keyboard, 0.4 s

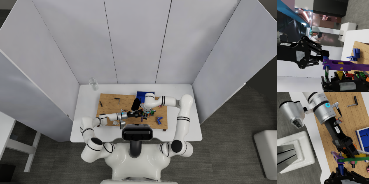R 83 1213 455, 0 100 4, 30 -3 95, 13. L 63 1259 501, 98 10 19, -7 98 -16, 12. Camera 1510, 2 87 48, 100 -2 0

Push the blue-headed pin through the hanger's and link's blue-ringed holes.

R> a4 w1 x13 L> x12
